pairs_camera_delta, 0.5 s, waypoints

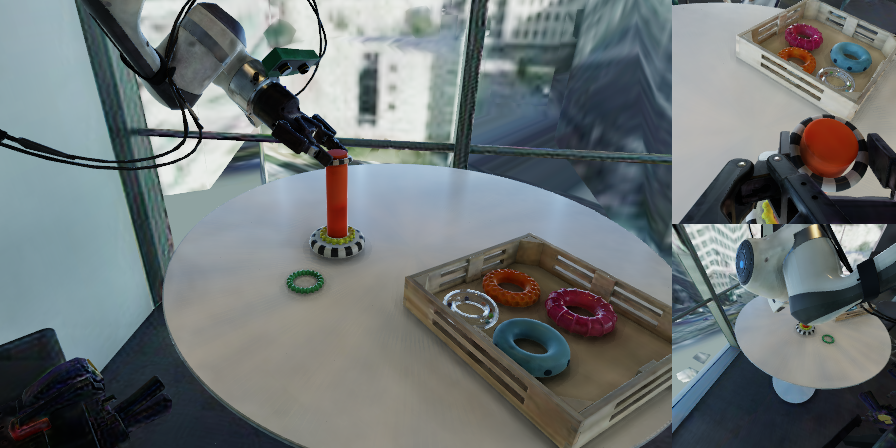R -2 -119 793, 75 65 -15, -43 31 -85, 59. Camera 458, 0 -88 -48

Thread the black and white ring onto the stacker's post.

position x=+1 y=+49 z=+27 rotation rx=+0.7 ry=+0.3 rz=-0.3 grip=-39
